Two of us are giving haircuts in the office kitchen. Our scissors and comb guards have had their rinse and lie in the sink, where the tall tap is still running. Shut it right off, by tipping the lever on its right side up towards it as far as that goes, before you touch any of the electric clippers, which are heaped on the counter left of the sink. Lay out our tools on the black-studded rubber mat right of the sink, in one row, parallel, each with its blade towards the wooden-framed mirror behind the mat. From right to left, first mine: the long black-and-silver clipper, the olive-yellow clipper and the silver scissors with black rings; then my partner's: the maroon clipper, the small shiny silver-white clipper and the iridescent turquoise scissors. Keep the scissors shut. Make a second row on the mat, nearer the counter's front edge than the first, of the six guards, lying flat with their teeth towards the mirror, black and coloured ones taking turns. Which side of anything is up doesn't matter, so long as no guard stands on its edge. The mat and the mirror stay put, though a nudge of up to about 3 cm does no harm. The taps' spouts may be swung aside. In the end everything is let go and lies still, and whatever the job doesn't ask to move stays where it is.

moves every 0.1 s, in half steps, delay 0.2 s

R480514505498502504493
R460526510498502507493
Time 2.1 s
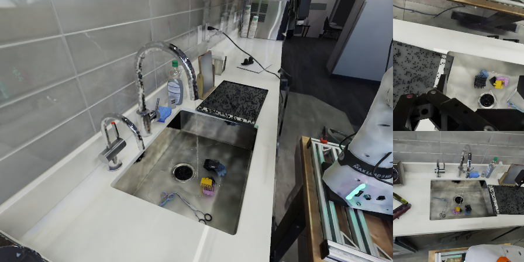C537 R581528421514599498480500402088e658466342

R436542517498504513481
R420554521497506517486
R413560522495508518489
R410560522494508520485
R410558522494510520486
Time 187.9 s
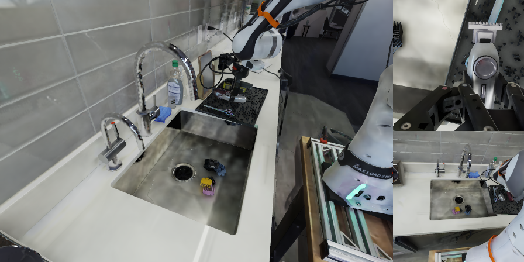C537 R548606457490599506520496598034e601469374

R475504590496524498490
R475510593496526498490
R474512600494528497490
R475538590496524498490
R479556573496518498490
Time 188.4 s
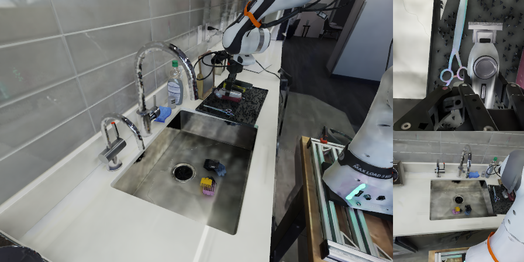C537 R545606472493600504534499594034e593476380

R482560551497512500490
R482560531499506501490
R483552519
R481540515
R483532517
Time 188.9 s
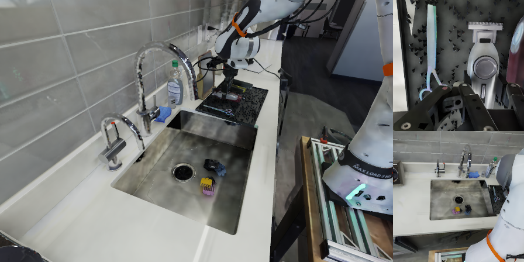C537 R544616481496600502543500590034e585485388

R485520517
R487514518
R488512517503498506490
R488514517503498506490
R487510515503498506490
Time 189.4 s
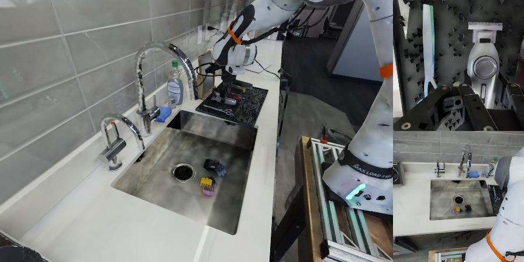C537 R544622481496600501544500590034e583489390

R487512515503498506490
R487512515503498506490
R487510515504498504490
R488506517506496506490
R488504517506496506490
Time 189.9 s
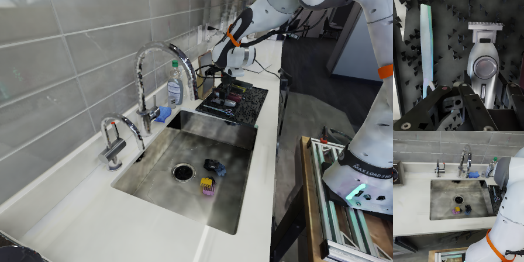C537 R544625481496600501545501589034e582490391

R488504517506496506514
R488502514503496506512
R490502513503496506512
R490502513503496506505
R493504510
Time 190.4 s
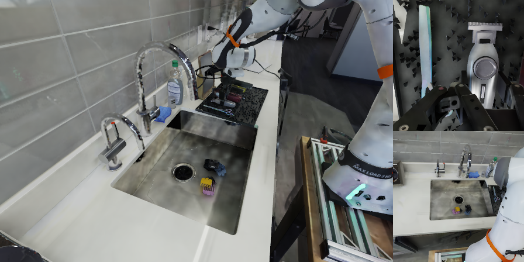C537 R543625481496600502545500589043e582491391

R497504506
R498504504
hold
hold
hold
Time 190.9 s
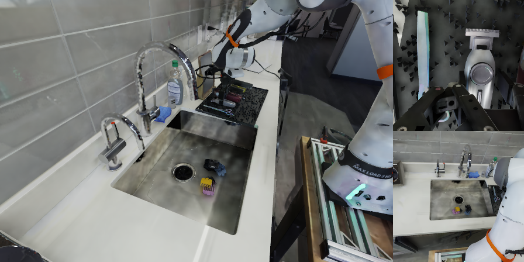C537 R542625483494600503543500590045e581491391

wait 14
R503472497
R504444496
R505408485500494500500
R508382468500488497500
R504400438500472494500
R503430411500460494500
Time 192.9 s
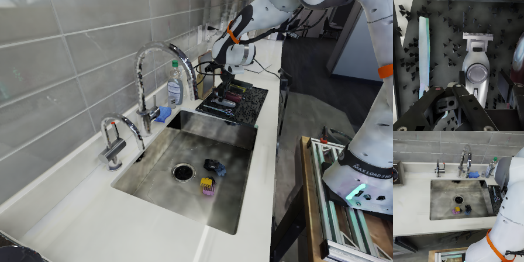C537 R541620484492600503542500591045e583489390

R502466393499450493505
R505486390500444492505
R505496395502442493505
R504498402503442494500
R502500410504442496500
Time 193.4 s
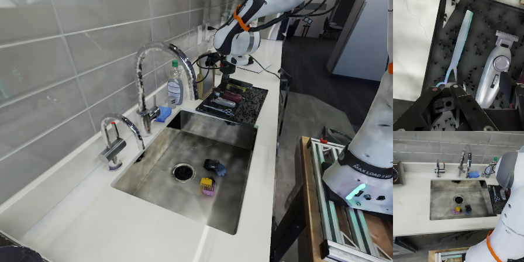C537 R538609472494600501518500598050e588480382

R502502415504442496500
R502508421504442496500
R503514425504440496500
R503520431506440497505
R504524435506440497505
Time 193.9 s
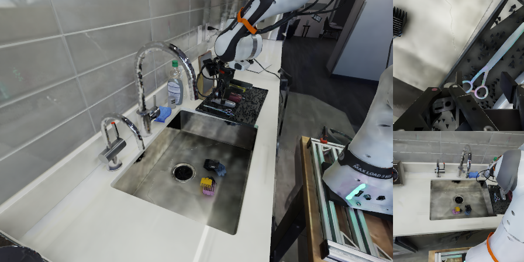C537 R536611457496600500482499598052e591476378

R504526438504442499500
R503526439503442497500
R503526439503440497500
R503526442503440497500
R503530439504440496500
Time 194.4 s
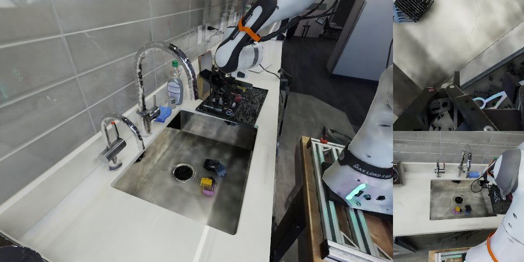C537 R534617446497600500448498586057e591475376

R503534434504442496500
R502540426503444497506
R499544421503448497506
R500540431503456497505
R500542431503462497500
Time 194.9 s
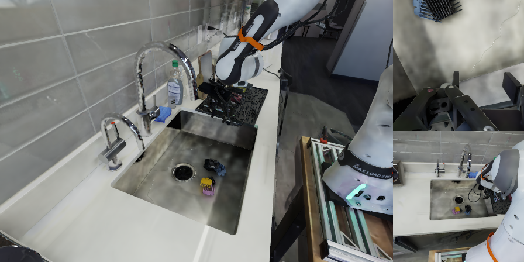C537 R532623434498600499422499562061e590475375

R497546428504466496500
R497548425504468496500
R499540438504472496500
R498536443503476497506
R501530455503482497506
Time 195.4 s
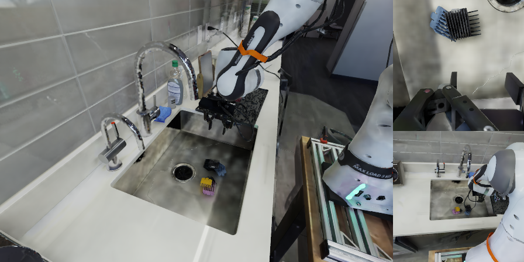C537 R529630420498600499410499544063e587477373

R502526462503484497505
R504524466503486497500
R504522469504488499500
R503520475504490499500
R505518479504490499500
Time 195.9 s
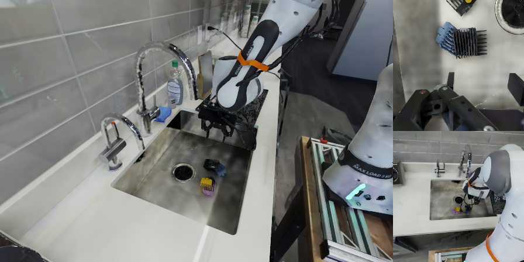C537 R528635411499600498407500536070e584478372

R506516480503490497500
R505514482503490497500
R505514482503492497500
R506512486504492499500
R507510490504494499500
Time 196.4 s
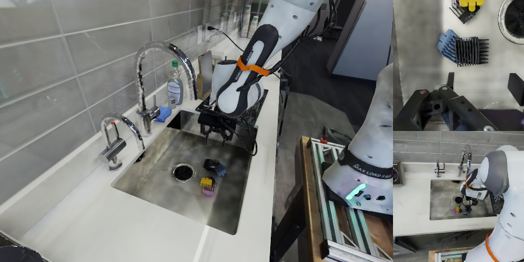C537 R527637407500600498406500533070e582479371

R509508495504494499500
R509506497503496497500
R509506497
R509506497
R509506497
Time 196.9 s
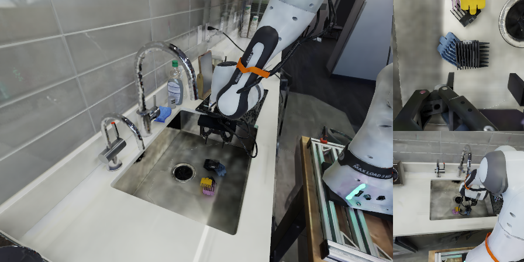C537 R527638406500600498405500532070e582480371

R507504502
R506502503
R503500503
hold
hold
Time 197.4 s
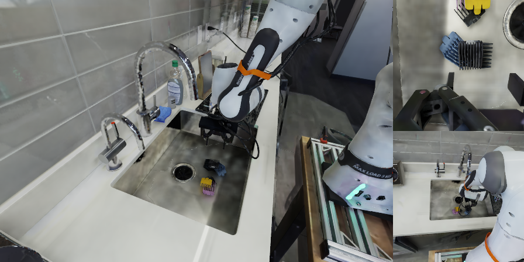C537 R528639406501600499404501529070e581480370

hold
hold
hold
hold
R501524501493496501500
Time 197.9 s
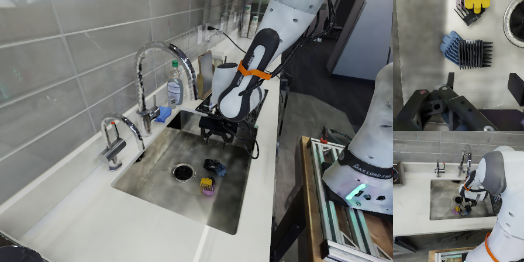C537 R528639406501600500405501530070e581480371

R501550504484492501500
R503580506474490502493
R497594511470488504493
R490580513474490502495
R484572507479492504500
R479562495482494504500
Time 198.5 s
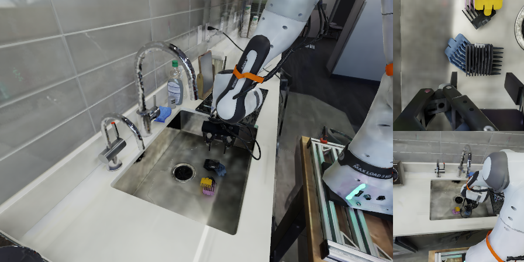C537 R531647406502600492404504526063e579485378

R478542488484496504500
R478536488489498503500
R479532490490498504500
R482522493493498504500
R485524493493498504500
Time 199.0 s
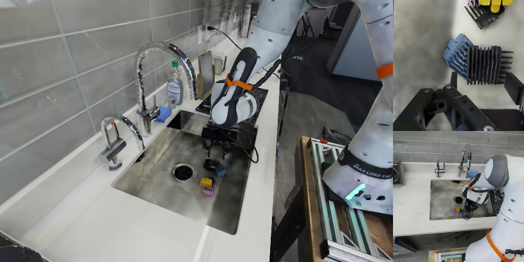C537 R531657407502599486403506524063e576493386

R485524495494498506500
R485524495494498506500
R485520495494500506500
R483520497494500506500
R483520497494500506500
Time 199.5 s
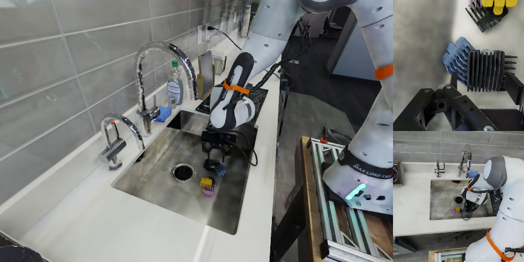C537 R531661406503599485403506523063e574496387

R483522497494500506500
R483520497494498506500
R483514497494498506500
R484510498494500506500
R484506498494500506500
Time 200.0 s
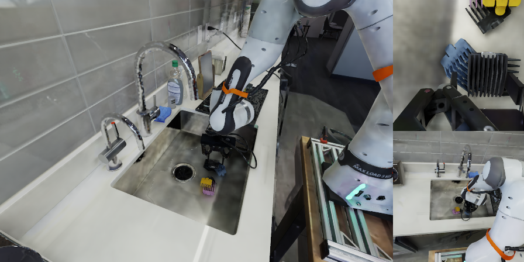C537 R531664405503599485403506523063e573498388

R484504498494500506500
R484504498494500506500
R489504500496498504500
R493504501
hold
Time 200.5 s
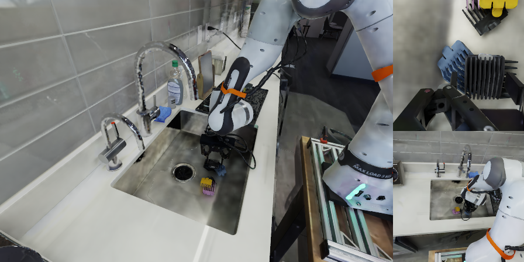C537 R529664405501599484403505524063e573499388

hold
R500498497
R502498496
R503496497
R501496499
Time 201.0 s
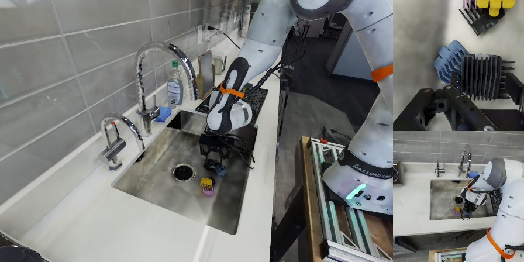C537 R528665405500599483403504523063e573500390

R501496499
R501496499
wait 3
R501496501500500500460
R501496501500500500460
R503496500500500500460
R503496500500500500460
R503498500500500500460
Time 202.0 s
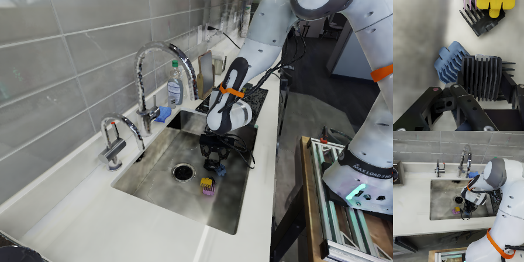C537 R528665405501598482403505523045e573500390

R503498500500500500460
R503498500500500500460
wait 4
R503478500
R504458502
R511426512503498500490
R518402519
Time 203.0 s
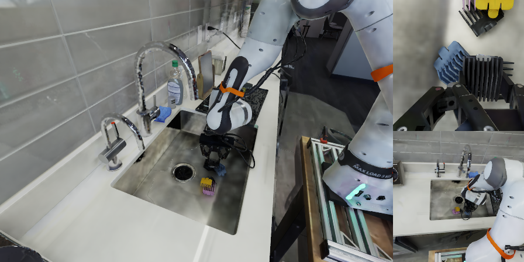C537 R528664405500598482403505523045e574498389

R536388540504490502490
R551382556507484502490
R564382569507476502490
R573384577508470503490
R573390577507462504490
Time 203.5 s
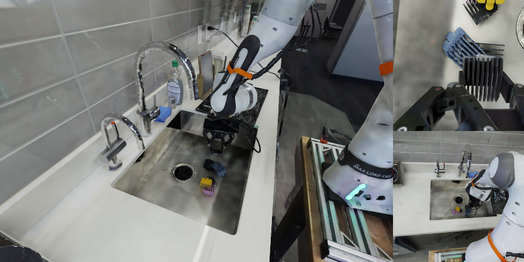C537 R532647412500599484402503519045e582487385

R571394574507456504490
R562404568507452504490
R555410563508452503490
R537440542507466502490
R522466523506480500490
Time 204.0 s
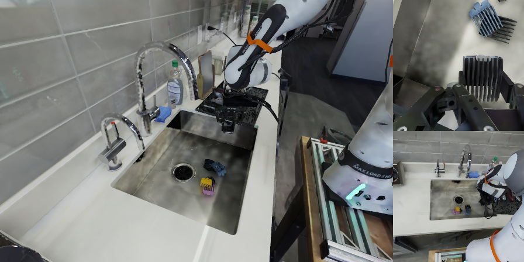C537 R544626427500599487400499492045e597474381

R511490509504488499490
R506502506504492499490
R503504506504494499490
R501504507
R500502508
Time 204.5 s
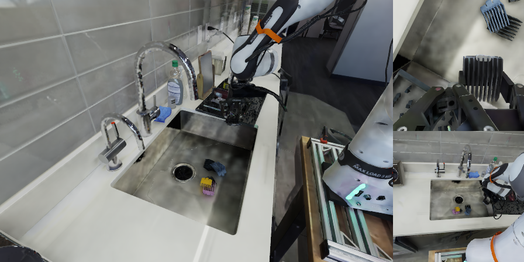C537 R547622429500599488401498485045e601471378

R497502508
R497502508
R497502506
R498504504
R500504503
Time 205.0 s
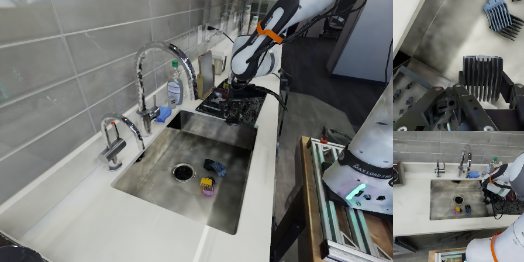C537 R547622430501599489402499482045e601471378

hold
hold
hold
hold
hold
hold
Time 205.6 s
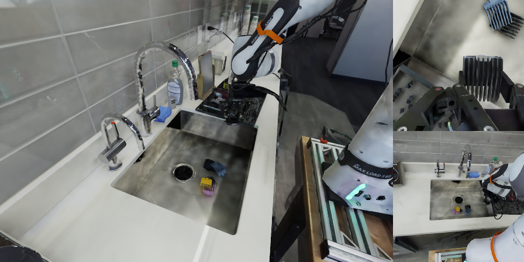C537 R547622430500599490402499483045e602471378

hold
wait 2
R512492524500494500490
R526486550501486501490
R533482563501484501490
R542478576500480503490
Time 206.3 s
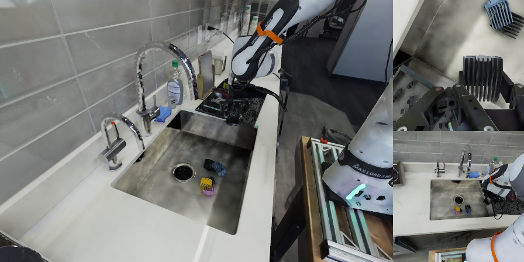C537 R548622431501600490402499482045e602471379

R546476580499476501490
R549474583499474501490
R538478566497478500490
R538480566497476500490
R539480570497474500490
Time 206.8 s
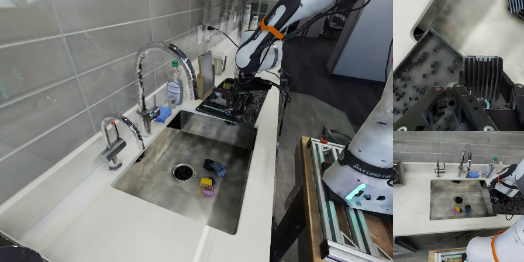C537 R555619445500600493404498473045e605471382

R545480579497472500490
R538484566497476500490
R539488570497476500490
R541490572499474499490
R544490580499472499490
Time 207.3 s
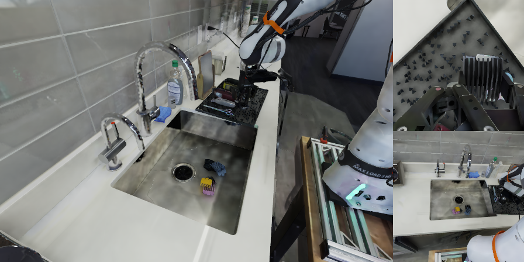C537 R563615457499600494408497461045e607472385

R537490567497478500490
R539492570497476500490
R541494574497474500490
R546494583497472500490
R537496570497476500490
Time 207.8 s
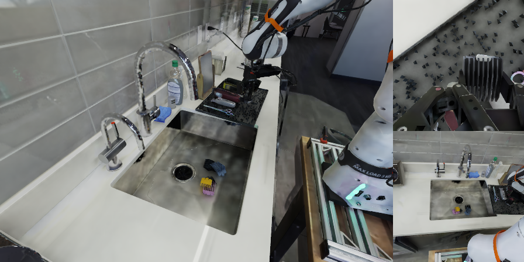C537 R570613470500600496413498450045e608474389

R539498573497476500490
R539500576497474500490
R543500583497472500490
R537500570497476500490
R538500574499476499490
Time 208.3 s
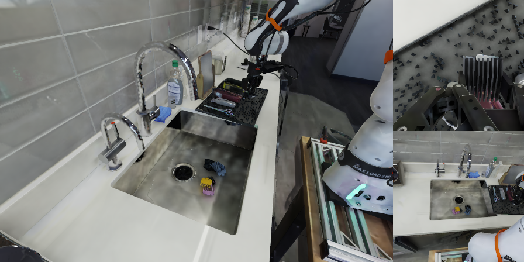C537 R578613483500600497420498440045e610477395

R539500579499474499490
R543500586499472499490
R535500572497476500490
R538502574497476500490
R538502577497474500490
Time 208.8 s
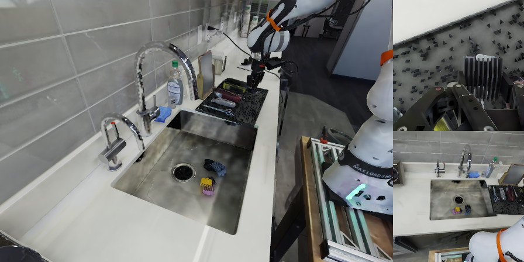C537 R585613497500600498428499431045e611482402

R542500584497472500490
R534500570497476500490
R535502574497476500490
R535502577499474501490
R538502586499470501490
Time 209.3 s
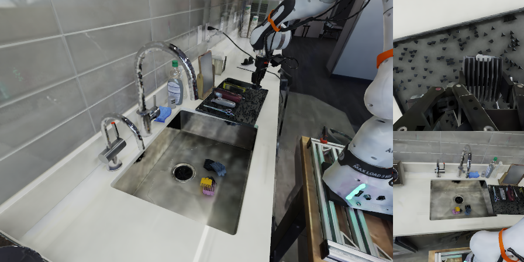C537 R594613510500600499437500423045e613488409

R530502571499476501490
R529508574497474500490
R529512577497474500490
R529514580499472501490
R521514566499478501490
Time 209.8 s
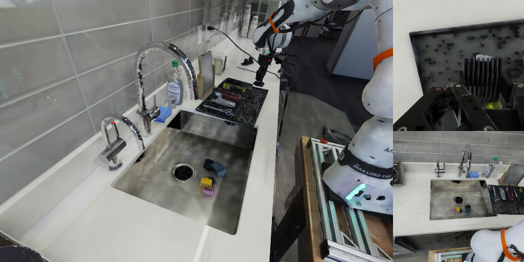C537 R601613522501600500446501416045e616495415

R510528545499484501490
R499538525497488500490
R493542515496488501490
R491538511497490503490
R491526511499490501490
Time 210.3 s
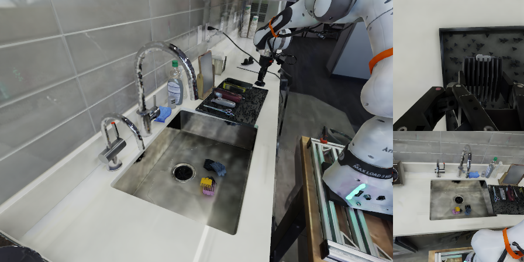C537 R606617531501600501452501412045e618504421

R494520511499492501490
R494514511500492503490
R494516511500492503490
R493512510500492503490
R493514510501492501490
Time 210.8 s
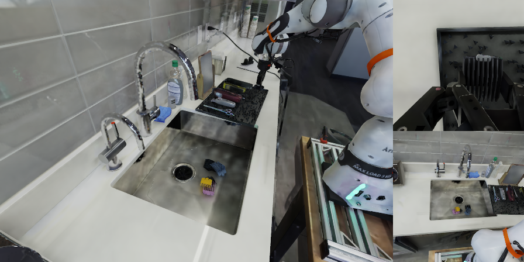C537 R606623531501600499453500412045e617508423

R493516510501492501490
R493514510501492501490
R493508510501492501490
R493504510501492501490
R493500510501492501514
